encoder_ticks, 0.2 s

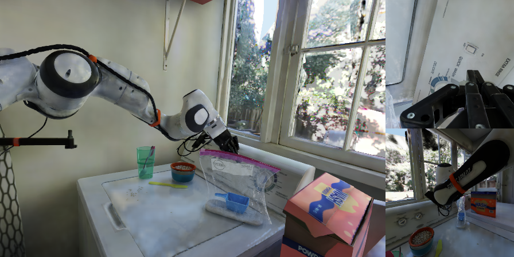R joints 29 57 -34 -65 5 151 90, 901 86 152, 60 -25 -76, 79 32 52, 0. Camera 260 -487 414, 56 81 -17, 83 -56 8
2383,2692,1664,1310,2102,3767,3069,0

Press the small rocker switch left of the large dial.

2365,2731,1674,1356,2106,3761,3075,0
